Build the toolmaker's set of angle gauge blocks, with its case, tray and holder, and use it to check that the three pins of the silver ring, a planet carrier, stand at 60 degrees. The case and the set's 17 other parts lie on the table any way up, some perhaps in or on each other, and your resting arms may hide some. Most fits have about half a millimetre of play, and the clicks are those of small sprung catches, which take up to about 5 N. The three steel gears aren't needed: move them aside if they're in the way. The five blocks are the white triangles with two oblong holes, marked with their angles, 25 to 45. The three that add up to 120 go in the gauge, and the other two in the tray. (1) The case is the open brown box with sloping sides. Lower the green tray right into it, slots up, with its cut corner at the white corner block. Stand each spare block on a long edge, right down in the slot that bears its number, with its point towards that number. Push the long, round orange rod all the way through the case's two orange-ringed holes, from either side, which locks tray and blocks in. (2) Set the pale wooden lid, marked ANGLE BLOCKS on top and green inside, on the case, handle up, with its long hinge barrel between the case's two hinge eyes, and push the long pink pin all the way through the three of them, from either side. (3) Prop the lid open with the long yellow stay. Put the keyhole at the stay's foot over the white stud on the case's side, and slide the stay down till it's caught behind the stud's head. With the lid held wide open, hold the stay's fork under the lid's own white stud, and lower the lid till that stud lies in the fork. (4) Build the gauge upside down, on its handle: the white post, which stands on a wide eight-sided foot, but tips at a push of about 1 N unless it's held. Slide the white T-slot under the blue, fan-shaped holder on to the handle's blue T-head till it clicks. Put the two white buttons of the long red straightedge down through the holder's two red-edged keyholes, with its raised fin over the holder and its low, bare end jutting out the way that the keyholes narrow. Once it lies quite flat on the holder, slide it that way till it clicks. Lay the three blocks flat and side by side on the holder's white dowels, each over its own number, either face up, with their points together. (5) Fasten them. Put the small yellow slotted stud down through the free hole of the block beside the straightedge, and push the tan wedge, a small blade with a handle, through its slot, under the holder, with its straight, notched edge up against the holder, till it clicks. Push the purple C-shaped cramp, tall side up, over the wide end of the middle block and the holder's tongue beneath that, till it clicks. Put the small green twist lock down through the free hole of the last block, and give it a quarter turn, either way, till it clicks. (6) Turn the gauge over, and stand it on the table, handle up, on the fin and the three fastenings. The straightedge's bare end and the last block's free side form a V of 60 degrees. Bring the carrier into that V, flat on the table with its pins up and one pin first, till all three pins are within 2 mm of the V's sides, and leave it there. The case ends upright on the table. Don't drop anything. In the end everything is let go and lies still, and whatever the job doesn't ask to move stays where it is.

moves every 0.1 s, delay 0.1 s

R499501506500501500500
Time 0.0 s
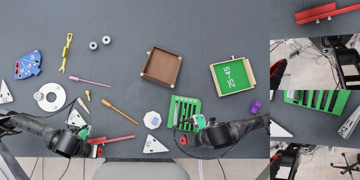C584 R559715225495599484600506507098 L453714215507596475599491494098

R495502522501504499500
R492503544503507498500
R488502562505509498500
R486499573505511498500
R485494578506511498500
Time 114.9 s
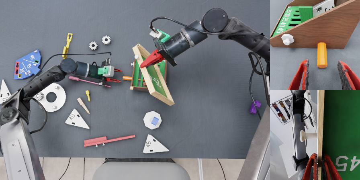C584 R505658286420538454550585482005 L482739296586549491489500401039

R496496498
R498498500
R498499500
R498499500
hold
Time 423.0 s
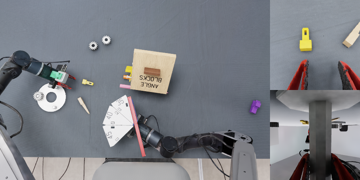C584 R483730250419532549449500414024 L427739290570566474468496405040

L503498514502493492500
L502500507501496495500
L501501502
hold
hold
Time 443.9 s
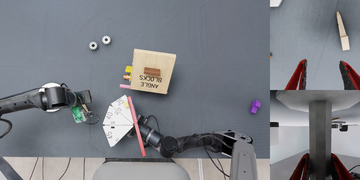C584 R483730250419532549449500414024 L443727269510599505406512469043

L483519494495477506500
L485517495496480506500
L488514495497484505500
L491510497498489504500
L495506498499494502500
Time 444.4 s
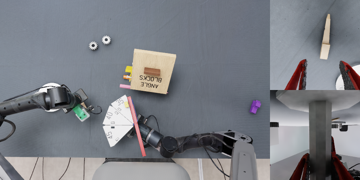C584 R483730250419532549449500414024 L436734267501600501420501440043

L498503500
hold
hold
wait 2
R500495500
R501490499
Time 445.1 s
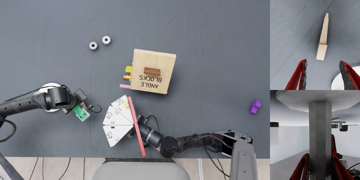C584 R483730250419532549449500414024 L435735267500600500422500437043

R507493498
R512494496
R516495496
R516495495
R510495496
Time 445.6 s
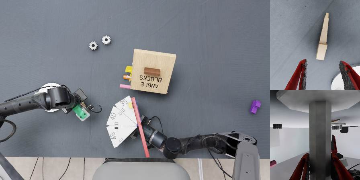C584 R489730249420534549448500415024 L435735267500600500422500437043

R510495496
R512495496
R515494495
R516495495
R510495497
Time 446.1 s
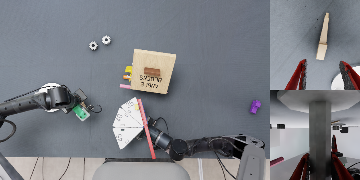C584 R495730248420534549448500415024 L435735267500600500422500437043

R510495497
R512494496
R515495495
R516495495
R510495496
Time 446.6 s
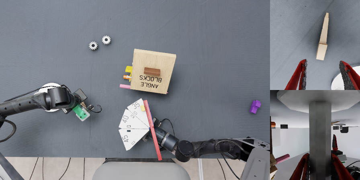C584 R500730247420534549448500415024 L435735267500600500422500437043

R510495496
R512495496
R515494495
R516495495
R510495496
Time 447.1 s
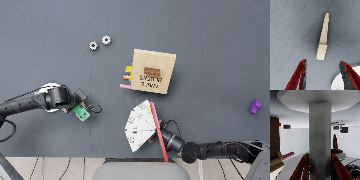C584 R506730245420534549448500415024 L435735267500600500422500437043

R510495496
R511494496
R515495495
R515495495
R510495496
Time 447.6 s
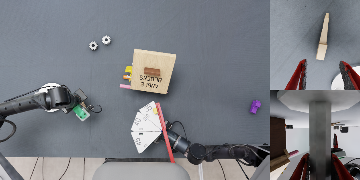C584 R512730244420534549448500415024 L435735267500600500422500437043

R510495496
R512494496
R514495495
R515495495
R509495496
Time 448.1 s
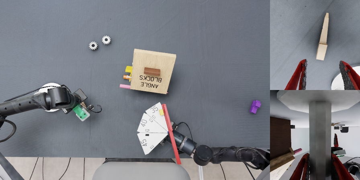C584 R518730243420534549448500415024 L435735267500600500422500437043

R509495496
R511494496
R514495495
R515495495
R509495496
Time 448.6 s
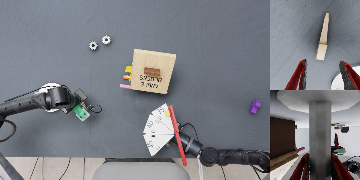C584 R524730241420534549447499415024 L435735267500600500422500437043

R509495497
R511496497
R514497496
R515497496501498499490
R511497497
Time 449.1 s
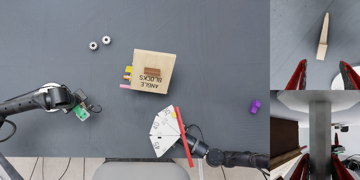C584 R530730240419534548448500414024 L435735267500600500422500437043

R512497498
R513497498
R513497497
R512497497
R511497497
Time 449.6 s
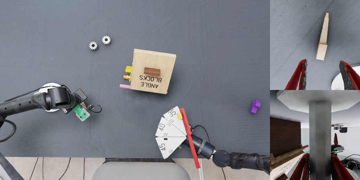C584 R536730239419534548449500414024 L435735267500600500422500437043

R506496498
R506496498
R506496498
R507497498
R506496498
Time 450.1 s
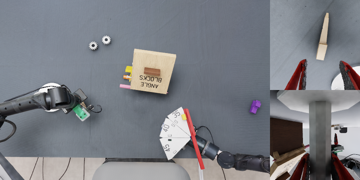C584 R539730238419535548449500414024 L435735267500600500422500437043

R506496498
R505496498
R504496498
R504496498
R504496499
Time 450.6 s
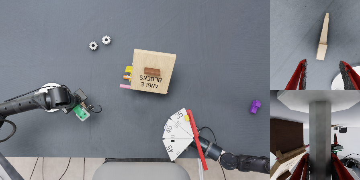C584 R542730237419535548449500414024 L435735267500600500422500437043

R503497499
R502497499
R501496499
R500497500
R500498500
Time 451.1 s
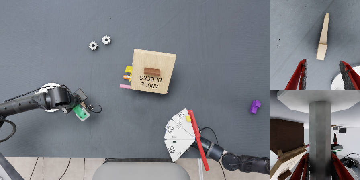C584 R543730237419535548449500414024 L435735267500600500422500437043

R499499500
hold
R499500500
R498500500
R498501500
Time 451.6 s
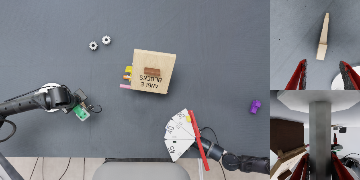C584 R543730237419534548449500414024 L435735267500600500422500437043

hold
R499501500
R499502500
R499503500
R499503501
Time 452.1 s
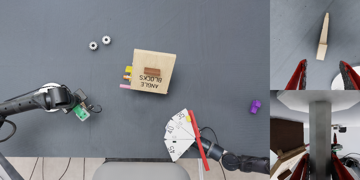C584 R543730237419534548449500414024 L435735267500600500422500437043

R499503501
R499503500
R499503500
R499503500
R499503500
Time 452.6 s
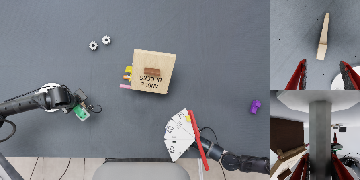C584 R543730237419533548449500414024 L435735267500600500422500437043

R500503500
R501502500
R501502500
R501502500
R501502500
R501502500
R501502500
R501502500
R501502500 L500504500500503500491
R501502500 L501508500500506500491
R501502500 L501510499500506500495
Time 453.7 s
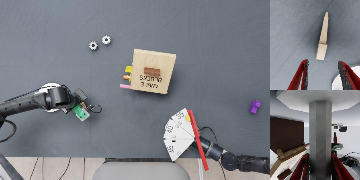C584 R543730237419533548449500414024 L435736267499600500421500439038

R501502500 L501509498500505500500
R501502500 L501508499499505500500
R501502500 L501507500499505499500
R501502500 L502507500500504499500
R501502500 L501506499500503500500
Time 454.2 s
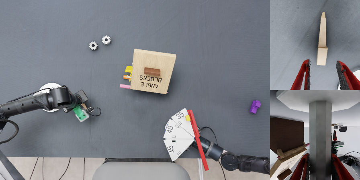C584 R543730237419533548449500414024 L435740267500600500415500447035

R501502500 L501506499500503500500
R501502500 L501505500500503500500
R501502500 L501504500500503500500
R501502500 L501503500
R501502500 L501503500
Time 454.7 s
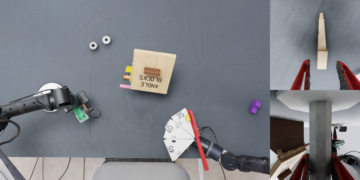C584 R542730237419533548449500414024 L435742267499600500413499451035

R501502500 L501504500
R501502500 L501504500
R501502500 L501503500
R501502500 L501503500
R501502500 L501502500
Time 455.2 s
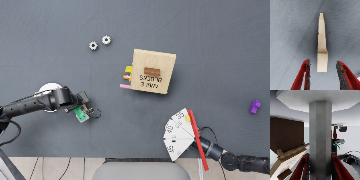C584 R542730237419533548449500414024 L435743267499600500413499451035

R501502500 L501502500
R501502500 L501502500
R501502500 L501503500
R501502500 L501503500
R501502500 L501503500
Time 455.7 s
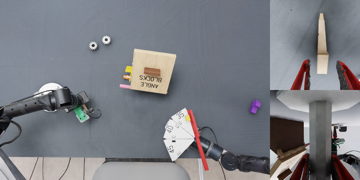C584 R542730237419533548449500414024 L435744266499600500413499451035

R501502500 L501503500
R501502500 L501503500
R501502500 L501502500
R501502500
R501502500
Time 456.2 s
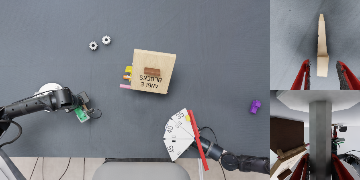C584 R542730237419533548449500414024 L435745266499600500413500451035

R502502500
R501502500
R501502500
R501502500
R501502500
R501502500
R501502500
R501502500
R501502500
R501502500
R501502500 L500501500
R501502500 L500503500
R501502500 L500504500
R501502500 L500504500
R501502500 L501504500
R502502500 L500504500
R502502500 L500504499
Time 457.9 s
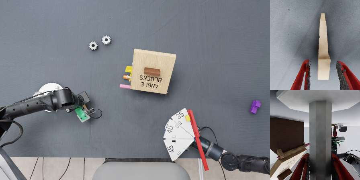C584 R542730237419533548449500414024 L435747267499600500413500451035

R501502500 L500504500
R501502500 L500502500500501500465
R501502500 L501501500500501500465
R501502500 L500500500500500500481
R501502500 L500500499500500500486
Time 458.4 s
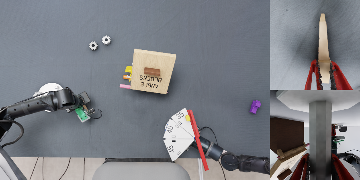C584 R542730237419533548449500414024 L435748267499600500412500452015

R502502500 L500500500500500500486
R501502500 L500500500500500500486
R502502500 L500496499
R501502500 L499493499
R501502500 L499488500
R501502500 L499485500
R501502500 L497483501
R502502500 L497483501
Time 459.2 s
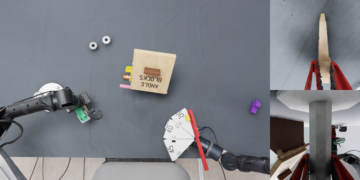C584 R542730237419533548449500414024 L436745266500600500412500453015

R502502500 L497482501
R501502500 L497482501
R501502500 L497488501
R501502500 L497495501
R502502500 L497498500
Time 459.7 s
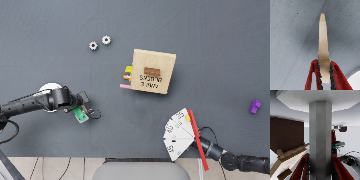C584 R542730237419533548449500414024 L436739266500600500412500453015

R501502500 L497498500
R501502500 L497498500
R501502500 L498498500
R502502500 L498499500
R502502500
R501502500
R501502500
R502502500
R502502500
R501502500
R501502500500500500525
R502502500500500500525
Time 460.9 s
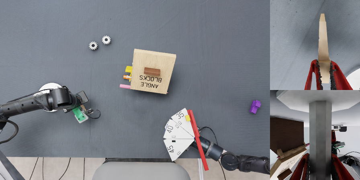C584 R543731237419533548449501414027 L436739266500600500412500452015

R501500499500500500520
R498495499
R499496499
R499497499
R499498500
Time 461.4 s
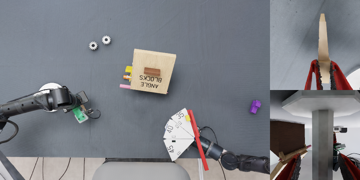C584 R543732237419534548449500414047 L436739266500600500412500452015

R503496498
R507494496
R510495494
R512496494
R512497494
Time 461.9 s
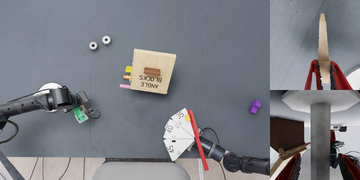C584 R545729235419533548449500414047 L436739266500600500412500452015

R511498494
R510498495
R509498495
R508498496
R508498497
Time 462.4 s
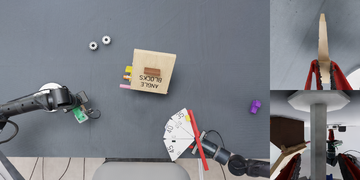C584 R549728233419533548450501414047 L436739266500600500412500452015

R506498497
R506499498
R505499498
R505499498
R505499498
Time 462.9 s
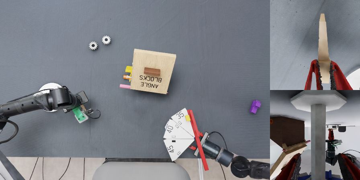C584 R551727232419533548450501414047 L436739266500600500412500452015

R505499498
R505499498
R504499498
R503499499
R503499499
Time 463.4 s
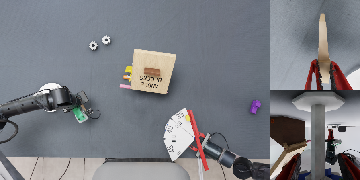C584 R553727231419534548450501414047 L436739266500600500412500452015

R503498499
R503499499
R503499499
R503499499
R504499499
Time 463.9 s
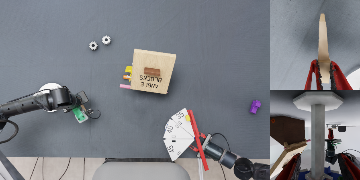C584 R553727230419534548450501414047 L436739266500600500412500452015

R504499499
R504499499
R503499499
R502500499
hold
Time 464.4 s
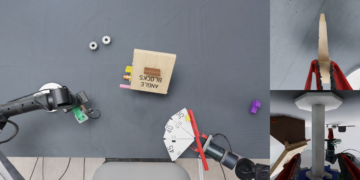C584 R555726230419534548449501414047 L436739266500600500412500452015

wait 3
L519489506504506496490
L565458517512525489490
L616418519523548482490
L591436513518536486490
L595425492521543487490
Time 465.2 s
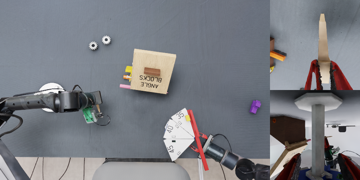C584 R555726230419534548449500414047 L467717271522596517403523495015

L599414465527557489490
L577434469520542492490
L553451464517535496490
L535466468514529498490
L524478477509518498490
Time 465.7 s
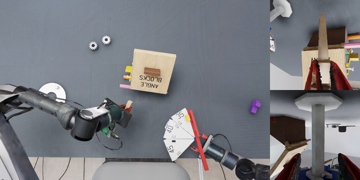C584 R555726230419534548449500414047 L497689255546586521427523564015

L508494494503505500490
L502499499
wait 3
R501501501
R502504505501498497500
R504509510503496493500
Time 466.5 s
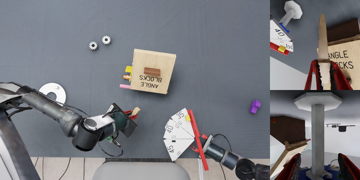C584 R555726230419534547450500413047 L498687254547585522430521568015

R507512516504494489500
R510514521505492487500
R512512526506490486500
R513508530507488486500
R513502533508487487500
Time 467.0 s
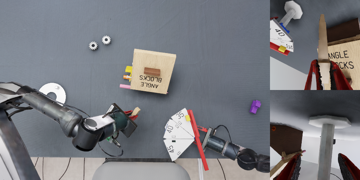C584 R559733236421549536467514407047 L499687253547585522430521568015

R513495534509485488500
R511486534509484490500
R510476534510483494500
R508467533509483498500
R506459530510483501500
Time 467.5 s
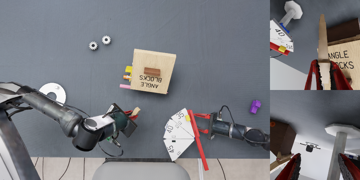C584 R563728247420557517499528404047 L499687253547585522430521568015

R503452527512483504500
R502448523513484506500
R502446519513484507500
R502446515513486508500
R501450513512488508500
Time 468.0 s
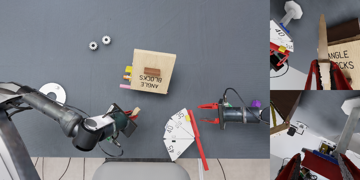C584 R564705254411546501523546414047 L499687253547585522430521568015

R502457509510490507500
R502466507509493506500
R501479505506496504500
R501490503503498501500
R501496502
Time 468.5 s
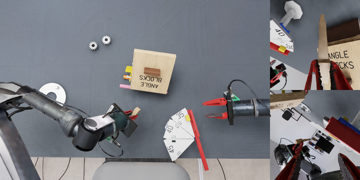C584 R564691255408538496527557423047 L499687253547585522430521568015

R501498502
R501499501
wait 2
R496499502501498501500
R486498506505493501500
R472496511510486502500
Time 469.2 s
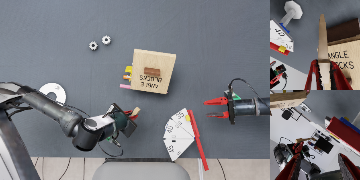C584 R563691257408538494529559425047 L499687253547585522430521568015

R456492514515478503500
R443489515519472504500
R432485514522468505500
R425482511523465505500
R423480506524464504500
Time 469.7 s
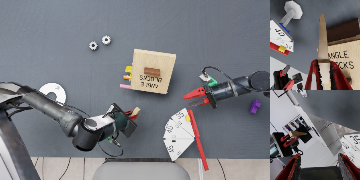C584 R541687264415540467550579466047 L499687253547585522430521568015

R424479500523465504500
R430480495521468504500
R440483492518473503500
R453487491513479502500
R469491492508486501500
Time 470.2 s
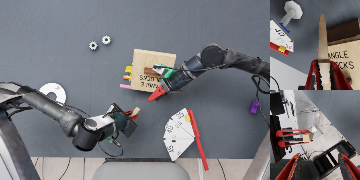C584 R512679263433551446550585518047 L499687253547585522430521568015

R485496496504493500500
R495499498
hold
hold
hold
R498502497500500500485
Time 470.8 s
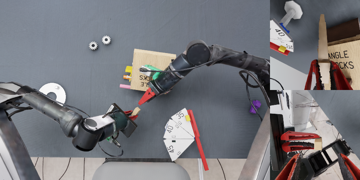C584 R509678262437553444549584524047 L499687253547585522430521568015

R497504494500501500485
R496505491500501500491
R497503491
R498504493
R498504493
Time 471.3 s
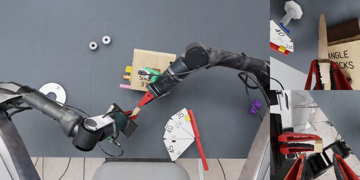C584 R507679260436554445549583525033 L499687253547585522430521568015

R497504493
R497504493
R497504494
R498502495
R498502496
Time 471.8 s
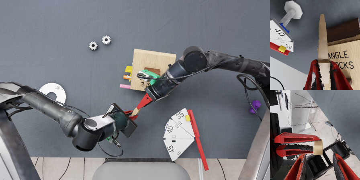C584 R506681258436554445549583525033 L499687253547585522430521568015

R497502495
R497503495
R497503495
R497502496
R497502495
